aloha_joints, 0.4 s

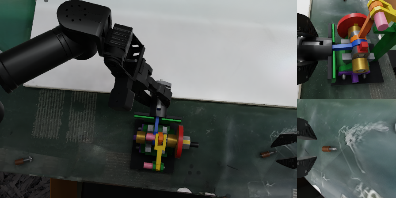R joints -99 -101 121 -113 168 13 -69, 243 -359 50, -18 46 -87, -93 -36 1, 36. L joints -77 32 -91 -80 -5 -49 -59, 352 -6 66, -26 -48 -84, 2 87 -50, 50. Camera 203 9 893, 18 2 -98, 9 -100 0
[-1.351, 0.559, -1.592, -1.403, -0.085, -0.856, -1.038, 0.46, -1.722, -1.765, 2.114, -1.971, 2.935, 0.235, -1.201, 0.34]

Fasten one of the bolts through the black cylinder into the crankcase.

[-1.349, 0.557, -1.593, -1.403, -0.083, -0.862, -1.038, 0.08, -1.690, -1.747, 2.162, -2.005, 2.998, 0.202, -1.100, 0.33]
